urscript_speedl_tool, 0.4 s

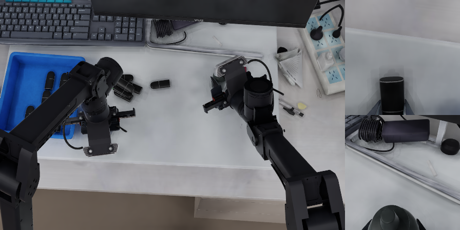R 121 1059 477, -41 48 78, 89 1 46, 38. L -172 1098 343, 3 98 -20, -99 0 -12, 20. Camera 1110, 0 94 34, 100 0 0

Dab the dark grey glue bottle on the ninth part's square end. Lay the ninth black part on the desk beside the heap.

speedl(in_tool([0.070, -0.020, -0.039, 0.07, 0.09, -0.03]), a=5) # right
rq_move(183) # right
speedl(in_tool([0.015, -0.020, -0.106, 0.00, -0.24, -0.10]), a=5) # left
rq_move(231) # left
